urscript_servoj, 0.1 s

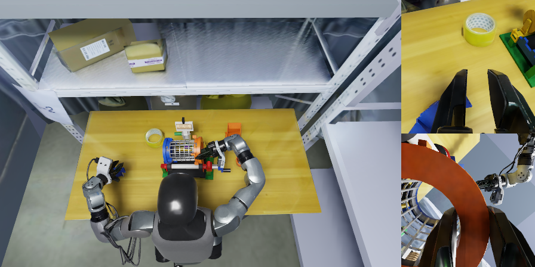R joints -87 -57 61 25 -104 -46 -74, 281 -43 209, -24 90 -37, -73 8 68, 25. L joints -1 54 53 -25 -31 66 -57, 255 299 177, 79 -35 -51, -38 -92 4, 19. Camera -82 -38 1116, 46 -2 -89, 0 -100 2
servoj([-1.5143, -0.9937, 1.0710, 0.4332, -1.8188, -0.8076, -1.2980]) # right
rq_move(177) # right
servoj([-0.0144, 0.9502, 0.9185, -0.4286, -0.5349, 1.1508, -0.9960]) # left
rq_move(195) # left

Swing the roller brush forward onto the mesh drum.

servoj([-1.5355, -0.9769, 1.1134, 0.4496, -1.7673, -0.7919, -1.2968]) # right
rq_move(255) # right
servoj([-0.0144, 0.9514, 0.9192, -0.4286, -0.5337, 1.1517, -0.9960]) # left
